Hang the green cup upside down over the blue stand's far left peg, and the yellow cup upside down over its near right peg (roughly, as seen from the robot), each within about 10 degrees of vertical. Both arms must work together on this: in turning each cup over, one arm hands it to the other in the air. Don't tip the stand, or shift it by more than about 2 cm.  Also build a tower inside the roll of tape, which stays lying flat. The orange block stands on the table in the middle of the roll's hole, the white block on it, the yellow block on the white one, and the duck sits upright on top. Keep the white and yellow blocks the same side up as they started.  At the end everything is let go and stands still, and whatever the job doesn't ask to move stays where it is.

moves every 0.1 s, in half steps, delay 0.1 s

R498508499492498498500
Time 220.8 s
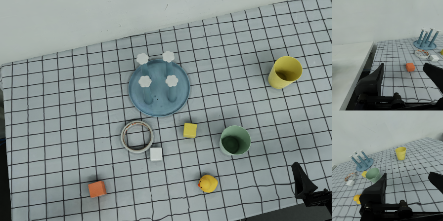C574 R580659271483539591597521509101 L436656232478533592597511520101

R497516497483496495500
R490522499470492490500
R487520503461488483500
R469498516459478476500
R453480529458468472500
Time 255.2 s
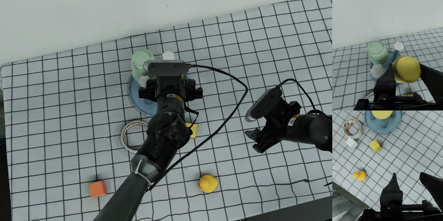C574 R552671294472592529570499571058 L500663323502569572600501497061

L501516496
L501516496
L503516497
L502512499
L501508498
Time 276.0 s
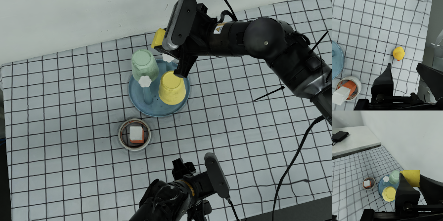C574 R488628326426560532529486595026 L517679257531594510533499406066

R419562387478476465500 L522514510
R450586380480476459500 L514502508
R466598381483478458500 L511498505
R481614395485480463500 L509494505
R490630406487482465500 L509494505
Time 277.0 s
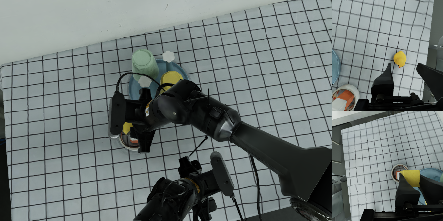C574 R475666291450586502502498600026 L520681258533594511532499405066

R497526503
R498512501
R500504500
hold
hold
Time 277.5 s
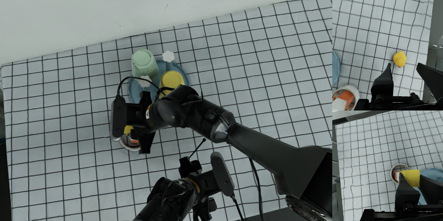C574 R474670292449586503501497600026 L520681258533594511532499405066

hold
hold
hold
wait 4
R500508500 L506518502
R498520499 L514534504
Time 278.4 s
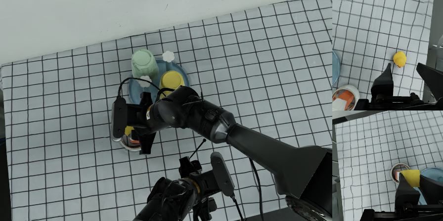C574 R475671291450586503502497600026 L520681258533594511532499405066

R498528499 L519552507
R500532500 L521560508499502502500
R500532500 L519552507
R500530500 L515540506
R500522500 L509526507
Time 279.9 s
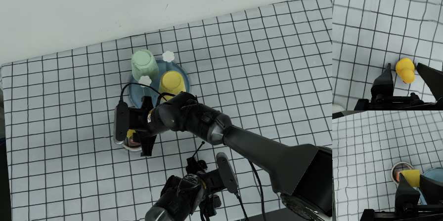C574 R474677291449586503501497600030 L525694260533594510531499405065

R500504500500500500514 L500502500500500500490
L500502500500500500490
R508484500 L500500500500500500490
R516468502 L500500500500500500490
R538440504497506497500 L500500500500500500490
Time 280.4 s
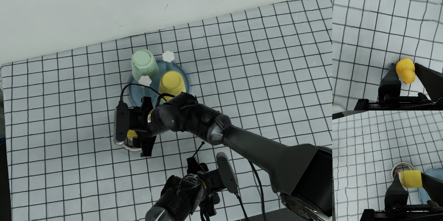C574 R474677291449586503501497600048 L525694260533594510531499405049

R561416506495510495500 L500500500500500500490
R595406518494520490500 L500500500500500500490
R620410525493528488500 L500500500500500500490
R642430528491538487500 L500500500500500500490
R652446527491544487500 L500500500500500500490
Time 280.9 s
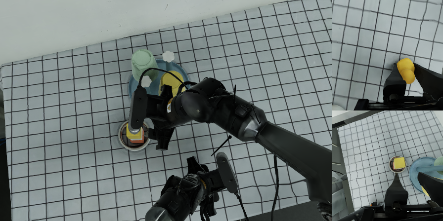C574 R489662294452587506512500599048 L525694260533594510531499405040

R657466524491550487500 L498482501500500500495
R660476521493552488500 L495462503500498500495
R662488513493556488500 L477434523500492500495
R663494510494558490500 L460410541500488500505
R663498503498560491500 L425404571500478500500
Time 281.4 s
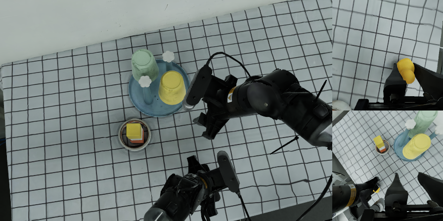C574 R520656298463591516546503589048 L524689261533594510532499405040

R660498500500562494500 L399410588500470500500
R659496494505566495500 L379418593499466502500
R659494488507568496500 L370424589499466502500
R657488481513570497500 L364424581499466502500
R656484474516572500500 L362424574499468502500
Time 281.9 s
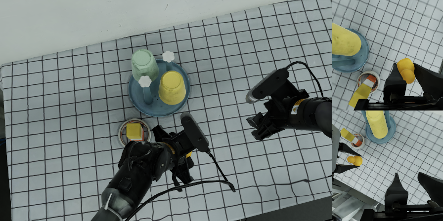C574 R556656296478592532583501555048 L502671281530594518553499415040

R636482473518566501500 L370434560501470502500
R617480474518560501500 L379444548501474502500
R586482480516546500500 L406468532501480502500
R566482485516536500500 L423484523499484502500
R544486491513524499500 L452496510499490502500
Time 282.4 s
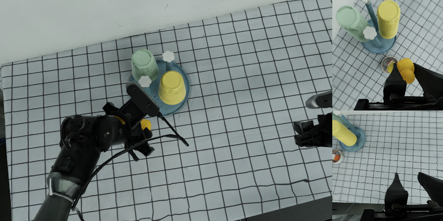C574 R578653291492588547598498520048 L480663292527593524568499427040

R530488496509516498500 L470504502
R519490499505508497500 L484504500
R514492502505506497500 L488504497
R510494501 L490504497
R508496500 L490504497
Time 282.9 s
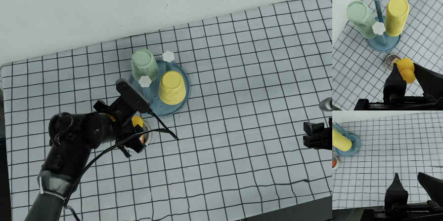C574 R581652290495587550599498514048 L478663293526593525569500428040

R508494502 L490504497
R506494502 L488504497
R504494501 L492502498
R504496501 L494502498
hold
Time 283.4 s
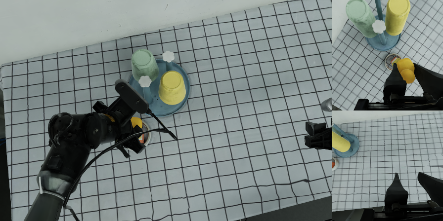C574 R582652290497586551599496512048 L477663293526594524569499428040

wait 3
L498508501
L496520501
L496528501
L498532501
L501528502
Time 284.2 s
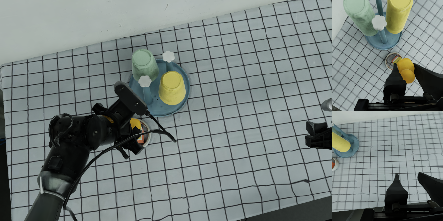C574 R582652290497586551599496512048 L476666292525594524569500428040

L503522503
L505514504
L505510504
L504508501
L504506501
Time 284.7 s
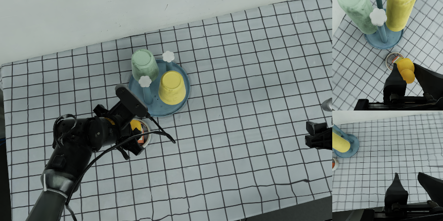C574 R582652290497586551599496512048 L476669293525594524569501428040

L504506501
L504504501
L506504502
L504504501
hold
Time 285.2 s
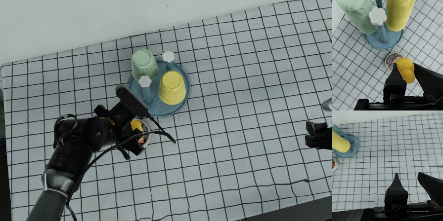C574 R582652290497586551599496512048 L476670293525594524569500428040

hold
hold
L500502500500500500519
L500504500500500500519
L500504500500500500511
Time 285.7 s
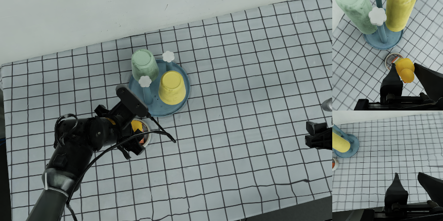C574 R582652290497586551599496512048 L476670293525594524569500428052

hold
L497486497
L495468495
L491436487
L488404482
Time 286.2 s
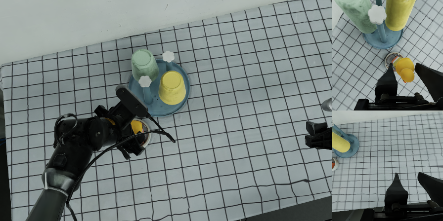C574 R582652290497586551599496512048 L476669292526594523569498428058

L484386475508498500500
L481386470514496502500
L484410469518496501500
L486430469518496501500
L488458474514496502500
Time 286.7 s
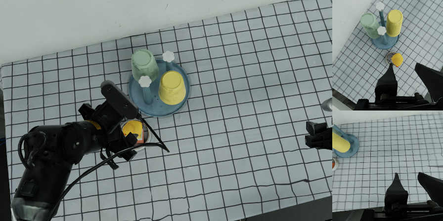C574 R582652290497586551599496512048 L474650288526592530570503429058

L490470485512496501500
L491480493508496502500
L494486498506498502500
L494488498
L494488498
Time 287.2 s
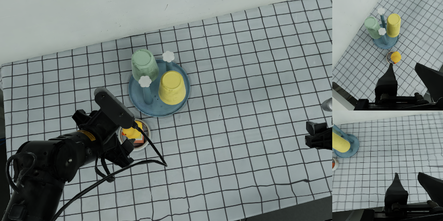C574 R582652290497586551599496512048 L473647285526590535571506430058

L496488499
L496488499
L496490501
L496494501
hold
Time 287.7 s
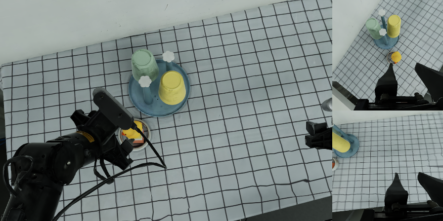C574 R582652290497586551599496512048 L473646285525590536571508430058

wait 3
L493504504497492495495
L483510508496484493495
L469518514492470485490
L462528519487460480490
L452538522481450472490
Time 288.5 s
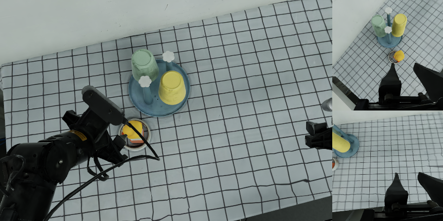C574 R582652290497586551599496512048 L468646287525589538578505438048

L448548525478442467490
L448550525477438463490
L449550526478436461490
L454548525476438458490
L456548523476438458490
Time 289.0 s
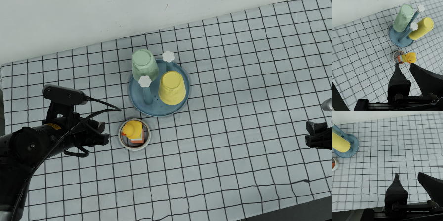C574 R582652290497586551599496512048 L455654292529588538595477481027

L463546523477438456490
L468542525477440456490
L482540528477442454490
L492540529476442452492
L508538531474446449494
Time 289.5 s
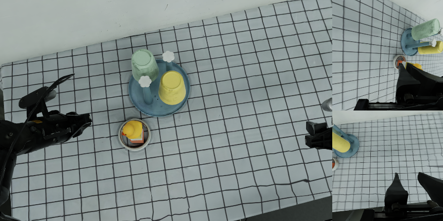C574 R582652290497586551599496512048 L448662295536585538586454523010

L522538533473448449495
L542542534469452446495
L557546532465454445500
L559562527468464452500
L558576522472472457500
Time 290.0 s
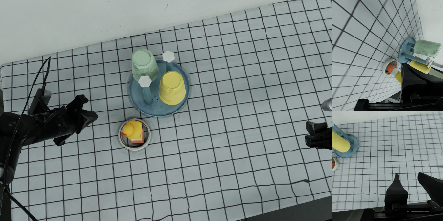C574 R582652290497586551599496512048 L453672302550578538547439564000

L546574515481484472505
L530568510488492482500
L519548505494496490500
L516536500
L515522498
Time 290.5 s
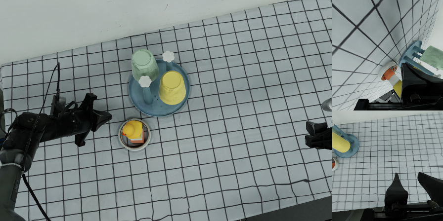C574 R582652290497586551599496512048 L458682304555575537534439572000

L515516498
L516512496
L514512495
L514512495
L514512495
L514510495
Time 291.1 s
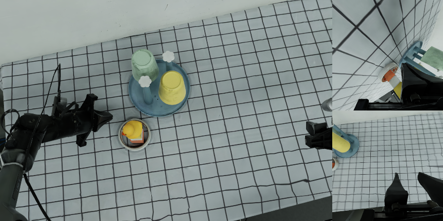C574 R582652290497586551599496512048 L458684304556574537533439572000

L509506496
L505502497
hold
hold
L507510496
L512522493
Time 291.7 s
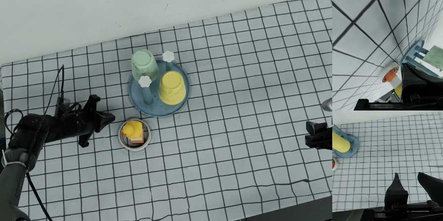C574 R582652290497586551599496512048 L459685304557574536534439572000

L512534495
L506540500
L499532504
L496524505
L502514501
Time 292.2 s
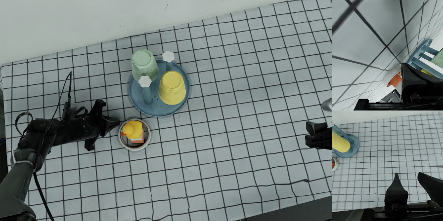C574 R582652290497586551599496512048 L462691302558574535534440572000

L505508497
L510504494
L510500494
L509496496
L507494498
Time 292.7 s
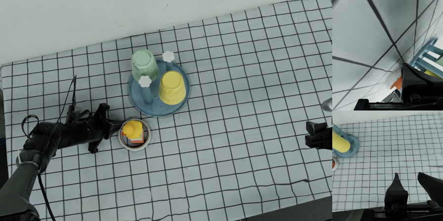C574 R582652290497586551599496512048 L464693301558574534533440573000

L506490500
L504490499
L502490501
L501490502
L499490504
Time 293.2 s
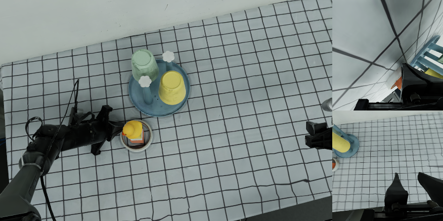C574 R582652290497586551599496512048 L465694300558574534533440573000

L499490504
L496490505
L496490505
L497490503
L497492503
L499496502
hold
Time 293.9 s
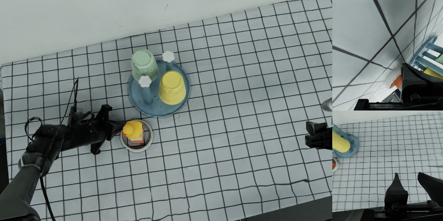C574 R582652290497586551599496512048 L465692300557574535533440572000

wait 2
L489490501
L481482501
L466456497
L452434493
L443408482498500499540
L441394473498500499540
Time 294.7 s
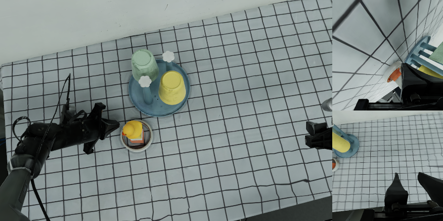C574 R582652290497586551599496512048 L459683299557574536534439572013

L446398469498500499540
L452406470498500499527
L463430475498500499514
L472450482
L482474489
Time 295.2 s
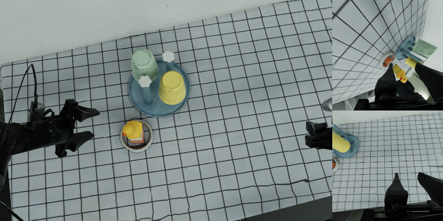C574 R582652290497586551599496512048 L451665295557574536534439572059

L488488492
L493494496
L492496498
L494496498
L494496498
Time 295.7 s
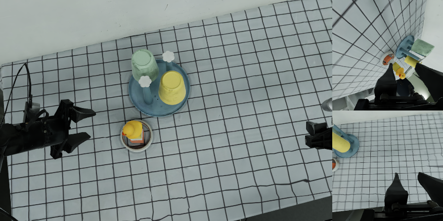C574 R582652290497586551599496512048 L451664294557574535534439572059

L494498500
L494498500
hold
hold
hold
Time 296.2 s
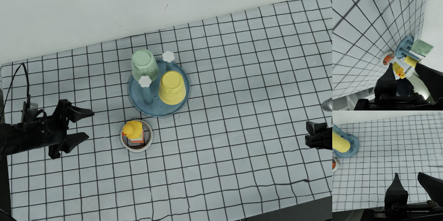C574 R582652290497586551599496512048 L450664294557574535534439572059

hold
hold
hold
hold
hold
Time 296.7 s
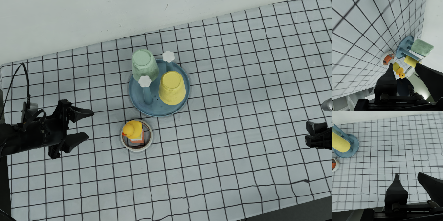C574 R582652290497586551599496512048 L450664294557574535534439572059

hold
hold
hold
hold
hold
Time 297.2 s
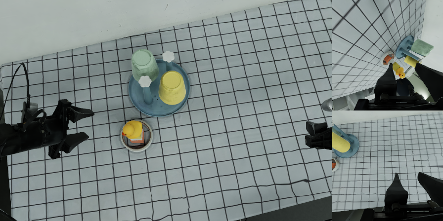C574 R582652290497586551599496512048 L450664294557574535534439572059

done
